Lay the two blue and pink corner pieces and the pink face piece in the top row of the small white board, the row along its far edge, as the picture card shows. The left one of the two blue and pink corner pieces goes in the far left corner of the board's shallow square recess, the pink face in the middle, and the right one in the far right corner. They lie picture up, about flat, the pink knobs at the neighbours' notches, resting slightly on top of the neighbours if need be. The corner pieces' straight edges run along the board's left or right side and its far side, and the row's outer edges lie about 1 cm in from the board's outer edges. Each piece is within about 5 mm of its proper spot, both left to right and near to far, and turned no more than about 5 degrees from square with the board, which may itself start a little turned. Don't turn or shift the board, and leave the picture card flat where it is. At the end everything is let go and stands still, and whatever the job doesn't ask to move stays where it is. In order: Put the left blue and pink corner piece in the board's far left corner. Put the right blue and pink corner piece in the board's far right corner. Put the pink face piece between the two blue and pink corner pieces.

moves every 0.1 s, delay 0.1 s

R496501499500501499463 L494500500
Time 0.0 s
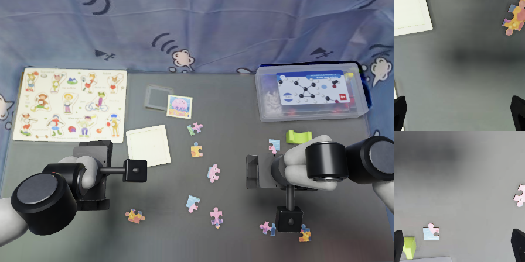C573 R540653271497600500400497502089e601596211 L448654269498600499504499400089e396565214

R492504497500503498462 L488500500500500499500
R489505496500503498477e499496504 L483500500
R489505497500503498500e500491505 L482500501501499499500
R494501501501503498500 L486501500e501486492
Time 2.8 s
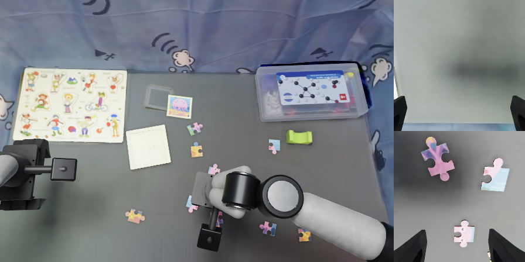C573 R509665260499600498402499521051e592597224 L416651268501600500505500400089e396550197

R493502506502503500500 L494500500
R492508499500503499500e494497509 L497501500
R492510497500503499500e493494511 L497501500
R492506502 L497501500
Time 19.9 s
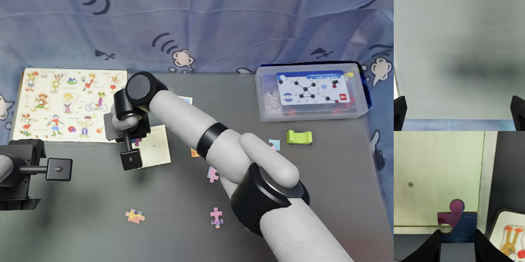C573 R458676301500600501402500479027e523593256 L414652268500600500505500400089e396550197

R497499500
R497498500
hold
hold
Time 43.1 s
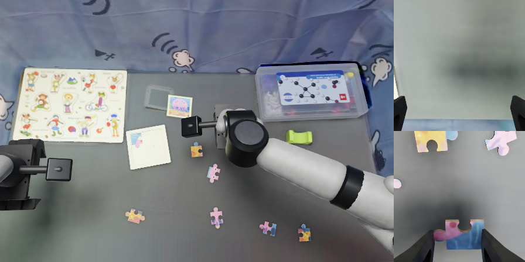C573 R517668299499600502494498600038e577591242 L414652268500600500505500400089e396550197

R489500498498499499500
R486500498
R486498500
R487498500499499499500
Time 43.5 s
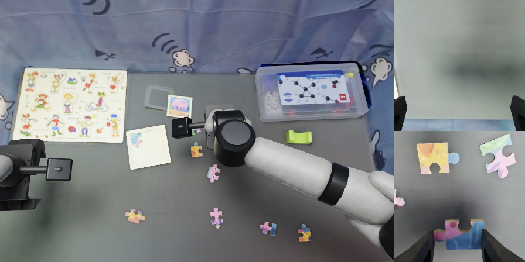C573 R512669298499600501493498600038e573593244 L414652268500600500505500400089e396550197

R487499499
R487498500
R491498499
R490499499499499499500
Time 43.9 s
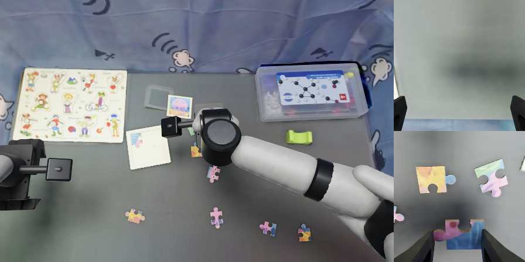C573 R506669299499600502492498600038e569594247 L414652268500600500505500400089e396550197

R489500499
R487499499498499500500
R486498500
R487498500
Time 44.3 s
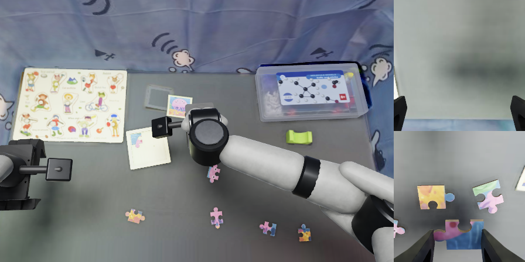C573 R501669299499600501490498599038e565595249 L414652268500600500505500400089e396550197

R486498500499499499500
R487498499
R491499499
R490499500499499499500
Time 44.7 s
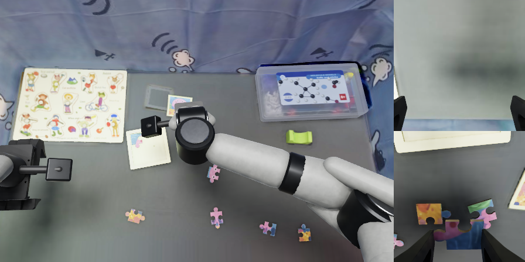C573 R495669300499600502488498599038e560595250 L414652268500600500505500400089e396550197

R489500500
R486499499
R486499499498499500500
R487499499
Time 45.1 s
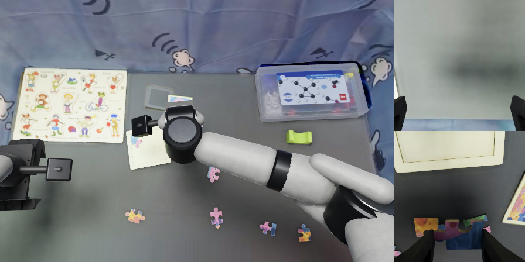C573 R489669300499600502487498599038e556596252 L414652268500600500505500400089e396550197

R488500499499499499500
R486499499
R489499499
R490501499498499499500
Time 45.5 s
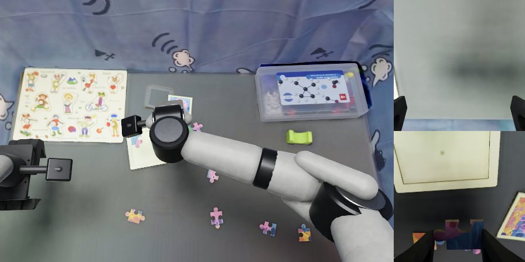C573 R484670300499600502485498599038e551597253 L414652268500600500505500400089e396550197

R491502499
R490503499499498499500
R489503498
R491503498
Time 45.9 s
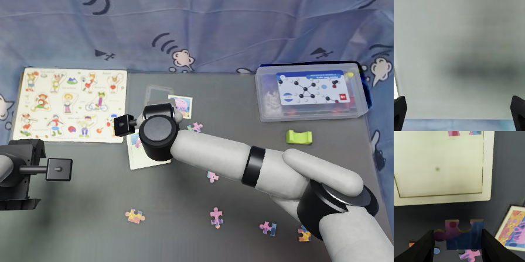C573 R480670301499600502484498599038e547597254 L414652268500600500505500400089e396550197

R492502499
R493503498498499500500
R493504497
R494503497
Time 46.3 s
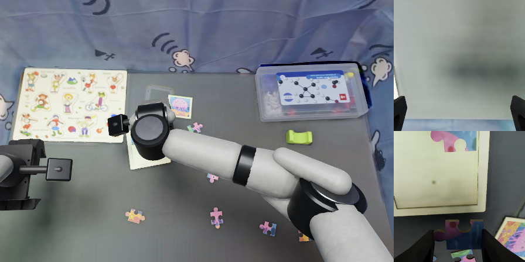C573 R476671302499600502483498599038e544597254 L414652268500600500505500400089e396550197

R496502498499499500500
R497503498
R499504498
R499505498498499500500
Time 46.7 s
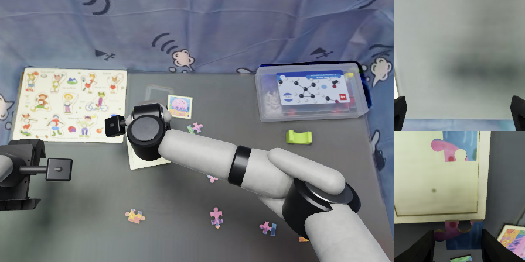C573 R474672302499600502483498598038e542598254 L414652268500600500505500400089e396550197

R498505499
R498505499
R498504499499499500500
R498504499
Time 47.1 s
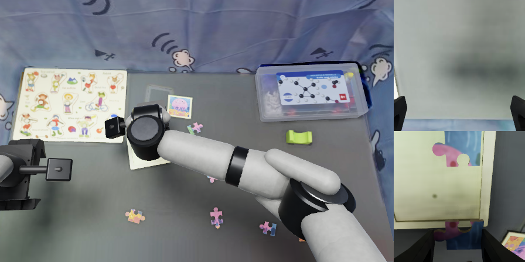C573 R474674301499600501481499598038e541599254 L414652268500600500505500400089e396550197

R498505499
R498505499
R497504499500499500500
R498504500
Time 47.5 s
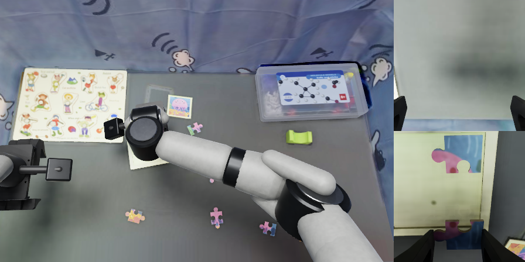C573 R473675301499600501481499598038e540600254 L414652268500600500505500400089e396550197

R499503500
R500502499
hold
hold
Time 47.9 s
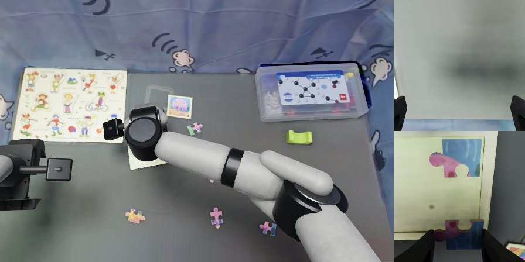C573 R472676301499600501480499598038e539600254 L414652268500600500505500400089e396550197

hold
R501502499
R501504499
R501505499
R501505500
R500505500
R500505500
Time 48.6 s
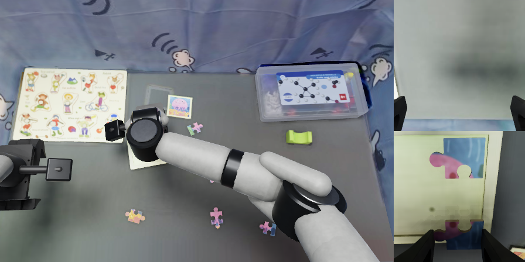C573 R473678301499600501480499598038e539601254 L414652268500600500505500400089e396550197

R500505500
R500503500
R500503500
R500504500
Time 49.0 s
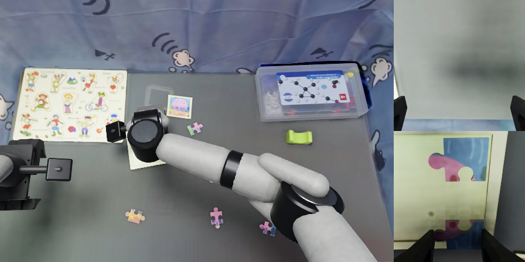C573 R473680301500600501480499598038e539602253 L414652268500600500505500400089e396550197

R500505500
R500503500
hold
hold
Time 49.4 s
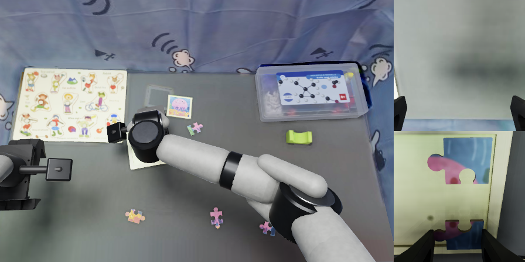C573 R473681301500600501480499598038e538603253 L414652268500600500505500400089e396550197

hold
hold
hold
R499500501
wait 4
R500500500500499500516
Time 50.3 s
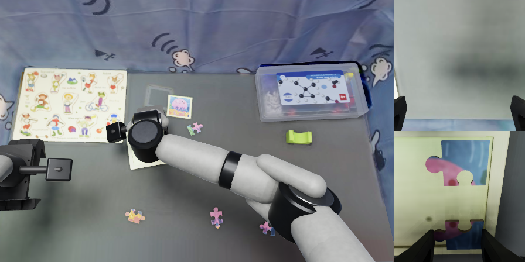C573 R472681301500600501480499598038e538603253 L414652268500600500505500400089e396550197

R500500500500499500516
R501500500500500499510
hold
hold
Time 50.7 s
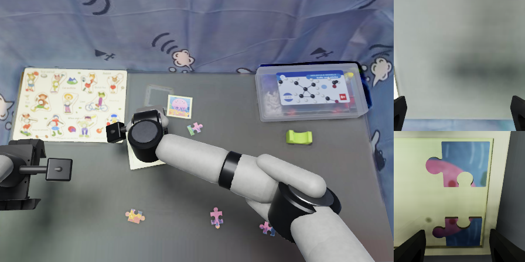C573 R472681301499600501479499598053e538603253 L414652268500600500505500400089e396550197

hold
R502494500
R501490500
R502486499
R501484499
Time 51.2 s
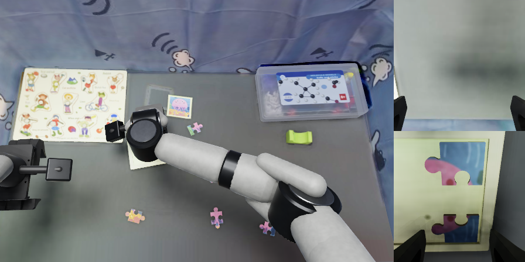C573 R472679302499600501479499598053e538602253 L414652268500600500505500400089e396550197

R503485498
R503490497
R503496497
R503500496
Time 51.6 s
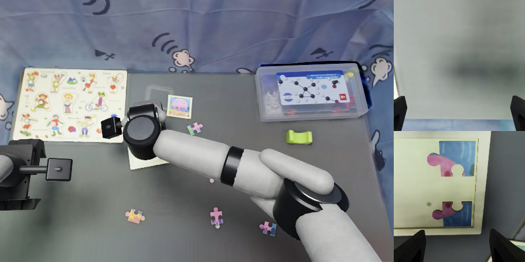C573 R472674302499600502479498598053e539599254 L414652268500600500505500400089e396550197

R503501496
R502500496
R502500496
R502500496
R502500496
R502500496
R502500498
hold
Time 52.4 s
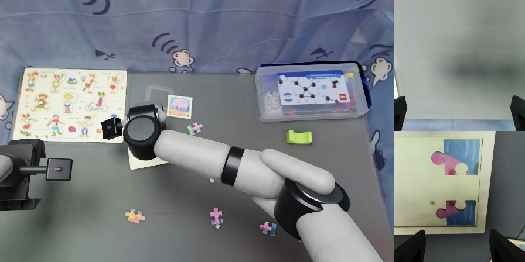C573 R472674302500600501480499598053e540599254 L414652268500600500505500400089e396550197

hold
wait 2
R504498497500494500500
R509496495500488500500
R513497494500487500500
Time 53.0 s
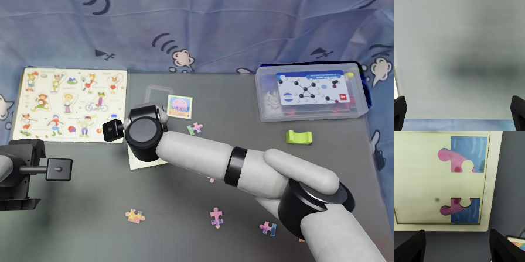C573 R473673300500600501475499597053e542598254 L414652268500600500505500400089e396550197

R515499495500489500500
R514500493499488500500
R510500496500492500500
R510500496500493500500
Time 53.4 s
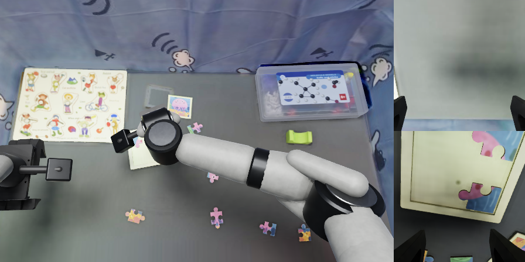C573 R478673298500600500460500592053e550596254 L414652268500600500505500400089e396550197

R510500494500491500500
R512500493500490500500
R513500494501490501500
R508500497501494501500
